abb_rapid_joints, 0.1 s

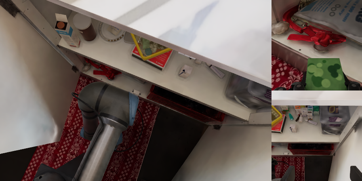R joints -73 -53 -110 -77 82 14, 374 -281 960, 52 1 -85, 1 -100 0, 88. L joints -89 -192 -108 81 116 -19, 474 212 190, 71 45 -54, 54 -84 1, 50. Camera 385 14 1253, 16 7 -98, 39 -92 0
T_ROB_R: MoveAbsJ [-72.6,-53.1,-110.4,-77.2,82.5,14.3], vmax, fine, tool0;
T_ROB_R: g_MoveTo 87.6;
T_ROB_L: MoveAbsJ [-88.9,-191.9,-107.6,80.8,115.9,-19.3], vmax, fine, tool0;
T_ROB_L: g_MoveTo 49.9;

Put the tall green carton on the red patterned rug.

T_ROB_L: MoveAbsJ [-89.1,-198.6,-99.4,78.8,115.4,-18.9], vmax, fine, tool0;
T_ROB_L: g_MoveTo 10.6;
